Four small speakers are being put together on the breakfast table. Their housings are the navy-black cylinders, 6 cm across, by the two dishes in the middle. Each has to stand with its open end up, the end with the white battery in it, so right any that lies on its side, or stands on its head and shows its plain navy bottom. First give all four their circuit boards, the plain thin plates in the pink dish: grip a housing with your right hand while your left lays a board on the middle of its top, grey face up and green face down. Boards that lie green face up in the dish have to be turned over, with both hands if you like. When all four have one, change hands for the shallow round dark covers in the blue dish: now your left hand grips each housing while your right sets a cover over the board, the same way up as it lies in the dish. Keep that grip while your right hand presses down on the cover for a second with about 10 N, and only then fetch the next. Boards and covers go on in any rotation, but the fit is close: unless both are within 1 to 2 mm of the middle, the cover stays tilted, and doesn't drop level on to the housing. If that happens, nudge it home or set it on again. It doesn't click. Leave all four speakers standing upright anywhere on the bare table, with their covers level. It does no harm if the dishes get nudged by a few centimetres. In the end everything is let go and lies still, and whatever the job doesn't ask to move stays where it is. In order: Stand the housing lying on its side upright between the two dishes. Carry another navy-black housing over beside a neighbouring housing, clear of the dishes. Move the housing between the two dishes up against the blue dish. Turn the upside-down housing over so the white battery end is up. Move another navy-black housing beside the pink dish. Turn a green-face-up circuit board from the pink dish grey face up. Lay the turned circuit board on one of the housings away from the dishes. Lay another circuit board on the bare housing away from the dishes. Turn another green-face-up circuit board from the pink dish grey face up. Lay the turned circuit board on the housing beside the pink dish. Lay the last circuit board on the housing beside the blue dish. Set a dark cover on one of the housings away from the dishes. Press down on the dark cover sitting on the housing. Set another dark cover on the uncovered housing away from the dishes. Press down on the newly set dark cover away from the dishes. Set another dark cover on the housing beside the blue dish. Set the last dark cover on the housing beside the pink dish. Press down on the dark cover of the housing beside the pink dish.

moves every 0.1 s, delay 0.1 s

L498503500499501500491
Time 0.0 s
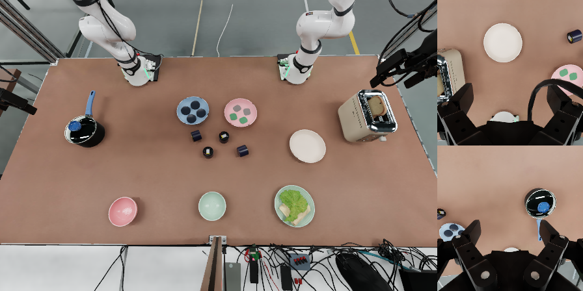C570 R349613320498600503401498515088e363567434 L617599328499600501400499501088e627565440

L496506500499501501491
L487520500496505503492
L477533500492509505500
L463551504488515508500
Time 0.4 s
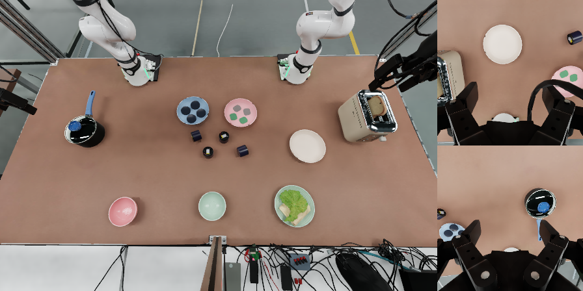C570 R349613320498600503401498515088e363567434 L616603326498600499400498504079e627565442

L454564510486519510500
L450572516484521511500
L450575520483522512500
L451575520482522512500
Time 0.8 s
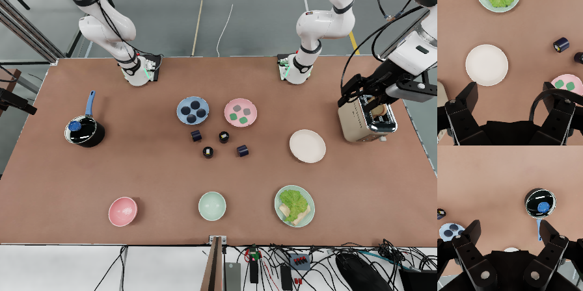C570 R349613320498600503401498515088e363567434 L601624323486598486403490524079e627564451

L452574519482521512500
L452573517482521512500
L452572515482521511500
L453571513482521511500
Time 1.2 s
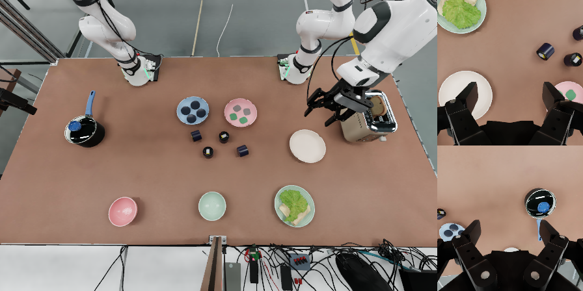C570 R349613320498600503401498515088e363567434 L585648326470592475413484546079e628563457

L454570510482521511500
L456568506483520511500
L470550501488514506500
L472547497489513505500
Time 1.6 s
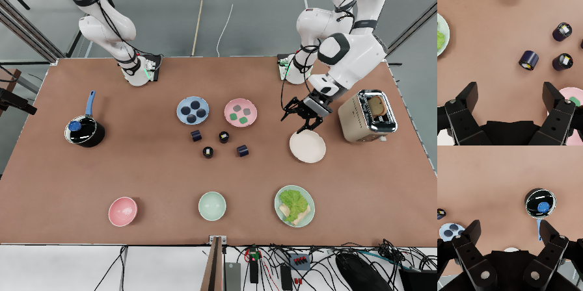C570 R349613320498600503401498515088e363567434 L572669330453582468426484566079e628563453

L478533494491510504500
L474536493490511505500
L476532492491509504500
L471539490489511505500
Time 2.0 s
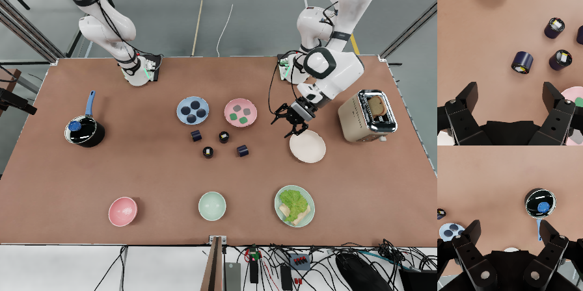C570 R349613320498600503401498515088e363567434 L565680331445577467435485574079e624565444

L475533489490509504500
L468544489488512505500
L473534489491510505500
L465545490489513507500
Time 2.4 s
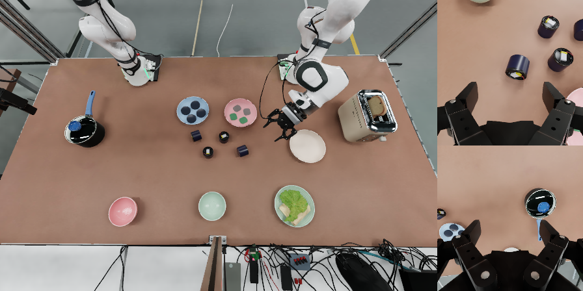C570 R349613320498600503401498515088e363567434 L558692331438571466444490582079e618568434

L460552490487515508500
L456560490485517509500
L465554488487513507500
L474544485490510505500
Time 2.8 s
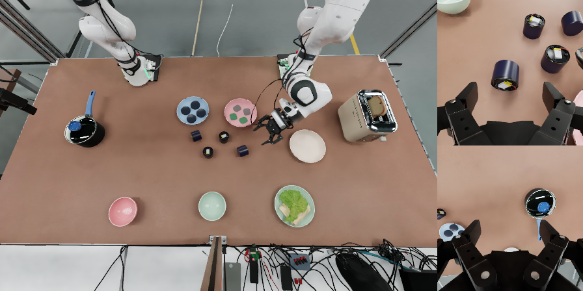C570 R349613320498600503401498515088e363567434 L546707332427562470458495591079e611574422

L485525484493505504500
L492508485494502503500
L496497488495500502500
L498492491496499502500
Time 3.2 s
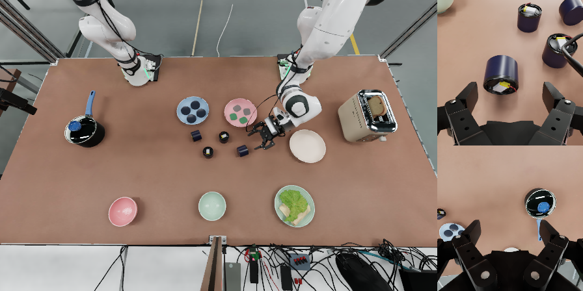C570 R349613320498600503401498515088e363567434 L543715330425560471463498593079e606579413

L499492493497499502500
L499493494497499502500
L499493494497499502500
L499493494497499502500
L499494494497499502500
L499494494497500502500
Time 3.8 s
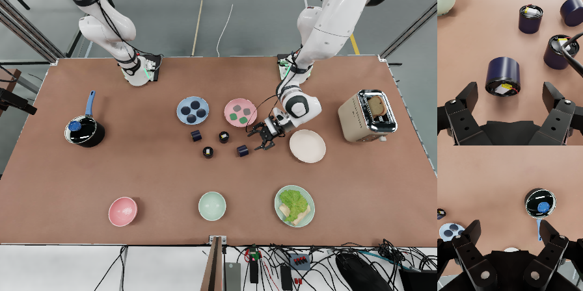C570 R349613320498600503401498515088e363567434 L542715330425559471463498593079e606580413

L500494496
L500495496
L500496497
L500496497
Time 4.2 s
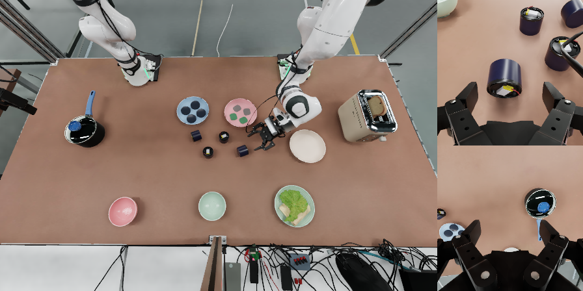C570 R349613320498600503401498515088e363567434 L542714329425559470463499593079e606580413

L500496497
L500496497
L500496497
L500496497
L500497498
L500498499
